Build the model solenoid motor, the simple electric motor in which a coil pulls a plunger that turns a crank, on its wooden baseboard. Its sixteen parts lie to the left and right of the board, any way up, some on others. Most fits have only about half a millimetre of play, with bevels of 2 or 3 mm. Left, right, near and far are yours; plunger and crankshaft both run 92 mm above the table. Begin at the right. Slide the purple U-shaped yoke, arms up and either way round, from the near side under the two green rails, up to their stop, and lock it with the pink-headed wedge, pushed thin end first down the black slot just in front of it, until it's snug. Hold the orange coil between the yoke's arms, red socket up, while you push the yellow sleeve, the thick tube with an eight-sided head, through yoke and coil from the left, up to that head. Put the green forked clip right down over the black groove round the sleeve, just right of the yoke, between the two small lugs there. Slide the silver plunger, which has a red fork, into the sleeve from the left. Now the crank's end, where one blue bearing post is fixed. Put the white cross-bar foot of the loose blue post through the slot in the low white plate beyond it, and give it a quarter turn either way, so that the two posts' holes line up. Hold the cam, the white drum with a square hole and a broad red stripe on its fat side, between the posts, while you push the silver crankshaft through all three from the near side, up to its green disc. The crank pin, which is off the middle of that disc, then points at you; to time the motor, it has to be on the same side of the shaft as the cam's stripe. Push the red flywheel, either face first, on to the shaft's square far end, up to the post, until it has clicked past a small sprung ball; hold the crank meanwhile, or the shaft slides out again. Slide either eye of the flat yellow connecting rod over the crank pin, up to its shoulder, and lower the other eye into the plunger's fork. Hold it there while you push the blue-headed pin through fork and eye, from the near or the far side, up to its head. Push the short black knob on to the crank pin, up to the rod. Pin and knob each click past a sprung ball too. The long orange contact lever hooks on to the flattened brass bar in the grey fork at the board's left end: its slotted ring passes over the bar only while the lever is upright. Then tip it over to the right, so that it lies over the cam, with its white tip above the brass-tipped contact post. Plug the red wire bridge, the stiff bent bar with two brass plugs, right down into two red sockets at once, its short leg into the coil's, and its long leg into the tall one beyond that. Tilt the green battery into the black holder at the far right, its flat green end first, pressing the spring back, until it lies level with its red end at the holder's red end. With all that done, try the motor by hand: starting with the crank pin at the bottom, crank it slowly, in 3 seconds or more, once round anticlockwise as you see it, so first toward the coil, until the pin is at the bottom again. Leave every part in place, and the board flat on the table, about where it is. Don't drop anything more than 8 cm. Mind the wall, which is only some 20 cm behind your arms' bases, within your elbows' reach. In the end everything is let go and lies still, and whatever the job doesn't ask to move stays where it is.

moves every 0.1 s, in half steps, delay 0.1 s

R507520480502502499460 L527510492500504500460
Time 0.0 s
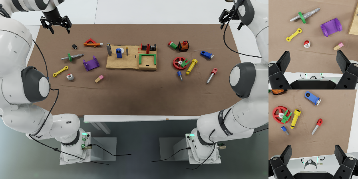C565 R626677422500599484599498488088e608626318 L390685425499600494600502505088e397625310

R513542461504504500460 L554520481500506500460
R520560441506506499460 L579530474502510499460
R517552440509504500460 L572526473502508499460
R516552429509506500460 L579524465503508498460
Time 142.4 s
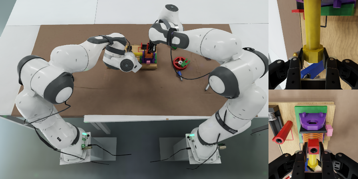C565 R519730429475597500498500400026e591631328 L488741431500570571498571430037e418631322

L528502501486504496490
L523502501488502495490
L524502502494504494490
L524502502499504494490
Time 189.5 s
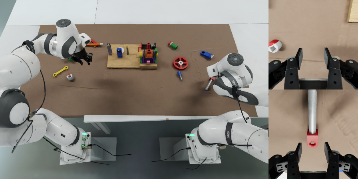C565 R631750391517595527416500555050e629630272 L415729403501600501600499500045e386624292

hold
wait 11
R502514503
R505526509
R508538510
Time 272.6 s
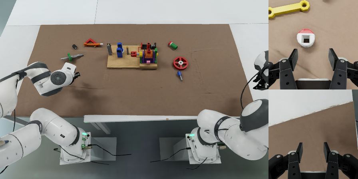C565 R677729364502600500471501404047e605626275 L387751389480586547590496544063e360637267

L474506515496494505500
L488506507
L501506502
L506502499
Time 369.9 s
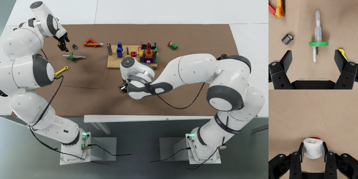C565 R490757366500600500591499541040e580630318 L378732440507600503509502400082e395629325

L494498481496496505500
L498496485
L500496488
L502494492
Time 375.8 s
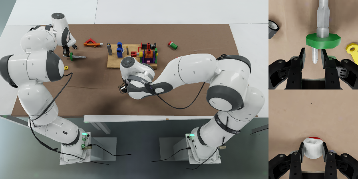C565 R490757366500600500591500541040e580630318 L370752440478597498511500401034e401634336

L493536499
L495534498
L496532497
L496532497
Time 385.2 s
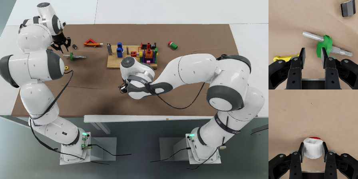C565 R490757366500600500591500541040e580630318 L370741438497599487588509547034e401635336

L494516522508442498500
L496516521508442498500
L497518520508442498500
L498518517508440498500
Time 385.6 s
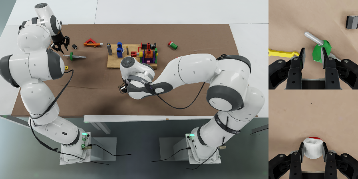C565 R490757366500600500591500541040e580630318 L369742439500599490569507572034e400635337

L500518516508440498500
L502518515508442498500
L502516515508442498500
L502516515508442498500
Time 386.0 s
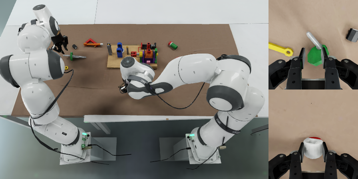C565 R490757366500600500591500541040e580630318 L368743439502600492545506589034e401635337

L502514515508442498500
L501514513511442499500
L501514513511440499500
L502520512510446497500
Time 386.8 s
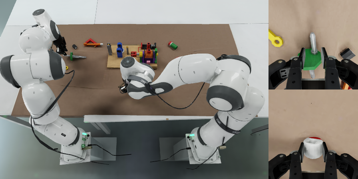C565 R490757366500600500591500541040e580630318 L368748440504600498498502600034e402635336

L501524513505490497500
L500524516504492500500
L500524516504494500500
L500518516504494500500
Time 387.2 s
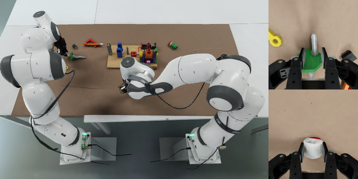C565 R490757366500600500591500541040e580630318 L368750439504600499495501600034e402635337

L500514516503494498500
L500510516503494498500
L500508516503496498500
L500508516503496498500
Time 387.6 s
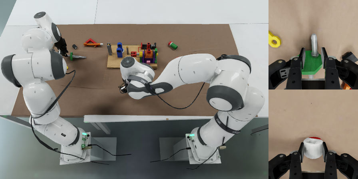C565 R490757366500600500591500541040e580630318 L369751439504600499495501600034e402635337

L500508516503496498500
L497506515
L495504512
L496500509
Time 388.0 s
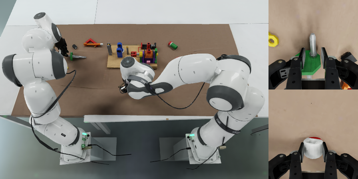C565 R490757366500600500591500541040e580630318 L369752440505600500492500600034e403636338

L498498508
L498496505
L499496503
hold
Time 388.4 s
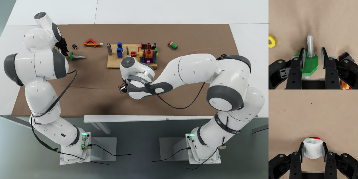C565 R490757366500600500591500541040e580630318 L368752441505600501493499600034e404636339

hold
hold
hold
hold
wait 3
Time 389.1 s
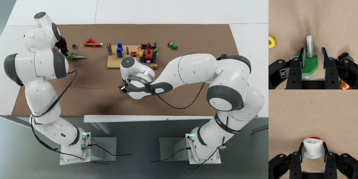C565 R490757366500600500591500541040e580630318 L368752441505600501493500600034e404637339

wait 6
L503516501
L504530500
L504540500
L503538501
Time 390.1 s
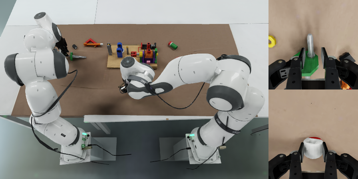C565 R490757366500600500591500541040e580630318 L369753441506600500493500600034e404637339

L501538502
L502534503
L500532504
L499532503
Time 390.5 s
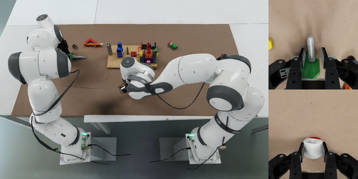C565 R490757366500600500591500541040e580630318 L369757441505600499493501600034e405639341

L499532503
L498532501
L500528500
L500522500
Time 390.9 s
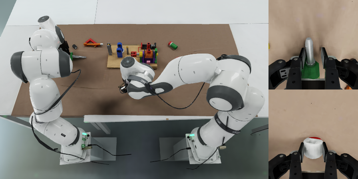C565 R490757366500600500591500541040e580630318 L370760441505600499493501600034e406640343

L500516500
L499512498
L497510499
L497510499
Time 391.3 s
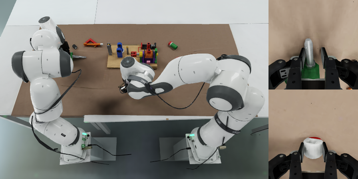C565 R490757366500600500591500541040e580630318 L370761441505600499493501600034e406640344

L499510498
L502510495
L503508494
L503508494
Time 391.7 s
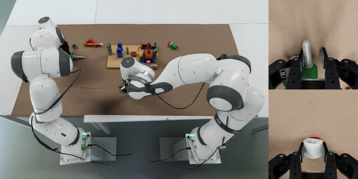C565 R490757366500600500591500541040e580630318 L369761442505600500493500600034e406640344

L503510494
L504510495
L505510497
L506510499
L506510499
L507510501502502499500
L508510502
L509510504
L509510504
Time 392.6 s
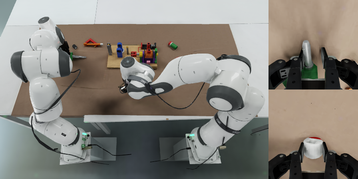C565 R490757366500600500591500541040e580630318 L369761442505600501494500600034e405640344

L510510506501500497500
L511506508
L511502508
L508480502
L503458498
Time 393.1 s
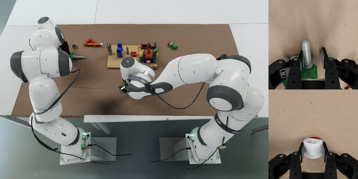C565 R490757366500600500591500541040e580630318 L369761442506600501493499600034e405640343

L502432495501500502500
L500406491
L495366487497498504500
L497336483
L500364484497496502500
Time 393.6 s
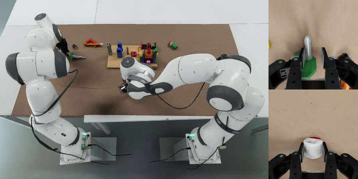C565 R490757366500600500591500541040e580630318 L369754443506600503495498600034e404638340

L500406484
L499452482495496503500
L497478483494496506500
L498486485492496507500
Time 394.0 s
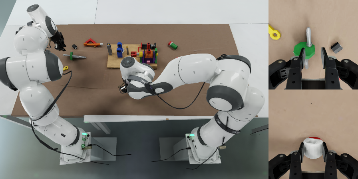C565 R490757366500600500591500541040e580630318 L369739443508600504494497600034e400633333

L497486486492496507500
L499486489496496505500
L497486495
L498486497
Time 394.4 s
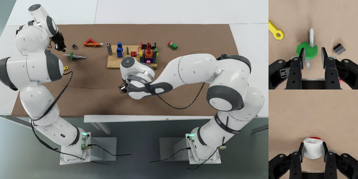C565 R490757366500600500591500541040e580630318 L369739441505600501493499600034e401633333

L499488498
L500492500
L502496499
hold
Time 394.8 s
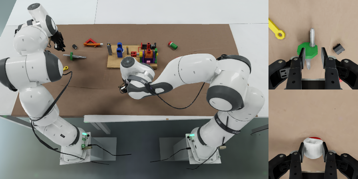C565 R490757366500600500591500541040e580630318 L368737441505600501492499600034e401633332

hold
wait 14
L498516505500504500500
L498528508500508500500
L497532511500510500500
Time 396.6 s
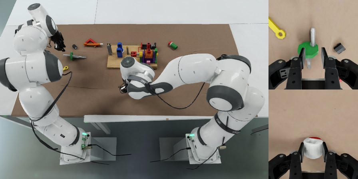C565 R490757366500600500591500541040e580630318 L369738440505600501493500600034e401632332

L493538513501508502500
L490538515
L490538515
L491534517
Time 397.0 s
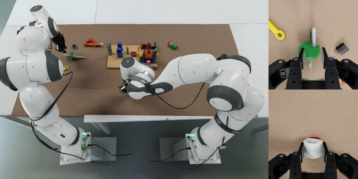C565 R490757366500600500591500541040e580630318 L370741440504600500495500600034e401633333

L491534517
L492534518
L494534517
L494530517
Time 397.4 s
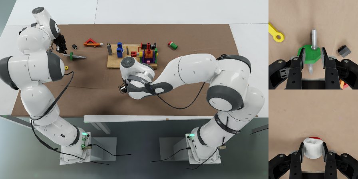C565 R490757366500600500591500541040e580630318 L369744440503600500496501600034e402633334

L494524517
L494520517
L494516517
L494516517504502495500
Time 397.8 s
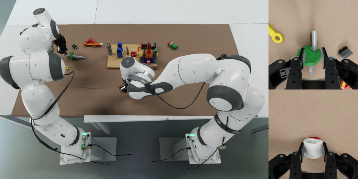C565 R490757366500600500591500541040e580630318 L369745440503600500496500600034e402634335

L494514515
L495510512
L499504510
L500498509
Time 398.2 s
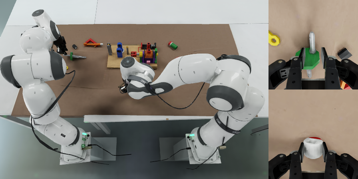C565 R490757366500600500591500541040e580630318 L369748441505600501497499600034e402635336

L502494508
L500494504
L500496500
hold
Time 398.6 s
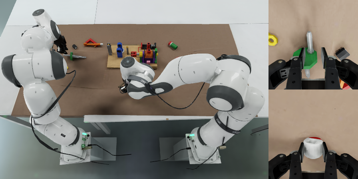C565 R490757366500600500591500541040e580630318 L369747442505600502497498600034e403635337

hold
hold
hold
hold
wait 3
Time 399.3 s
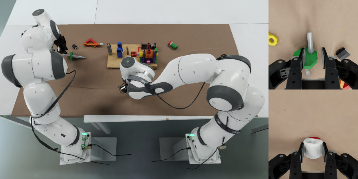C565 R490757366500600500591500541040e580630318 L369747442505600501497499600034e403635337

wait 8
L500516500
L501528502
L501540502
L501538502
L499538503
L500534504
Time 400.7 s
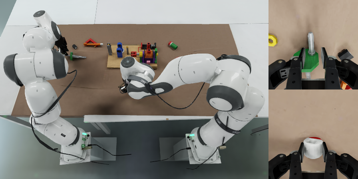C565 R490757366500600500591500541040e580630318 L369751442505600500496500600034e404636339

L500532504
L500532504
L499532503
L499532503
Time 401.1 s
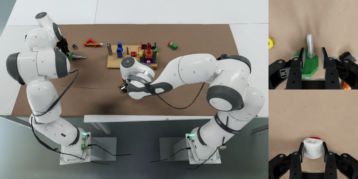C565 R490757366500600500591500541040e580630318 L369754442505600500496501600034e404638340

L498528501
L498522501
L500516500
L500512500
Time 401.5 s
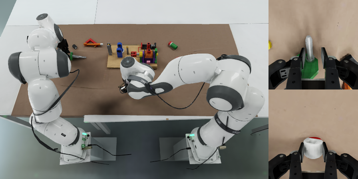C565 R490757366500600500591500541040e580630318 L369756442505600500496501600034e405639342

L500510500
L500510500
L501510497
L501506497
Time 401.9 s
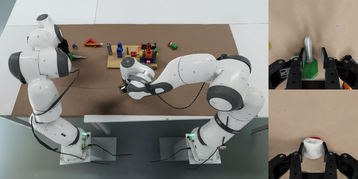C565 R490757366500600500591500541040e580630318 L369757442505600501496500600034e405639342

hold
hold
hold
hold
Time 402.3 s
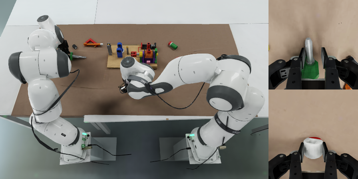C565 R490757366500600500591500541040e580630318 L369758442505600501497499600034e405639342

L503498501
L503498501499502498500
L504500503
L504500503
L504502503
L505502504
L503502505
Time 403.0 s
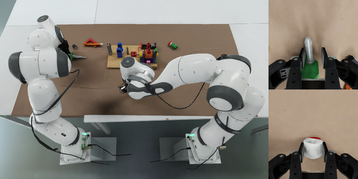C565 R490757366500600500591500541040e580630318 L370758442505600501497499600034e405639342

L503502505499500498500
L501502506
L501504506
L499494507500502500500
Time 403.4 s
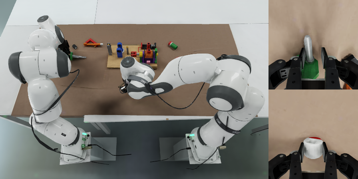C565 R490757366500600500591500541040e580630318 L370759442506600501497499600034e405639342

L498484505
L495460503
L491440500499500503500
L488416495
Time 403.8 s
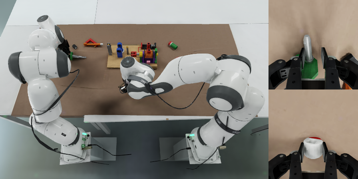C565 R490757366500600500591500541040e580630318 L370757443506600502498498600034e404638341

L487400489
L489372485495498503500
L493352483494496506500
L496384484494496506500
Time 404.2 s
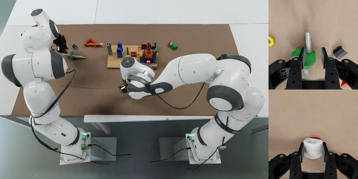C565 R490757366500600500591500541040e580630318 L369745444507600503499497600034e402635337

L498424485494496506500
L497468486494496506500
L495492487493496508500
L493498488491496509500
